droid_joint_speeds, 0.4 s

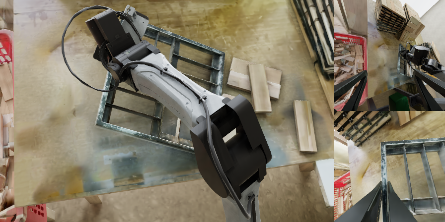R joints 36 119 94 -25 17 52, 470 51 126, 66 12 -74, -23 -90 -36, 12. L joints 41 78 97 -82 46 16, 279 309 353, 70 -35 -62, 1 -87 50, 98. Camera -2 4 852, 38 -9 -92, -3 -100 8

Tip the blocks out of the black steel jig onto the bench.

[0.02, -0.03, 0.08, 0.04, -0.08, 0.06, 1.00, 0.00, 0.00, 0.00, 0.00, 0.00, 0.00, 0.00]
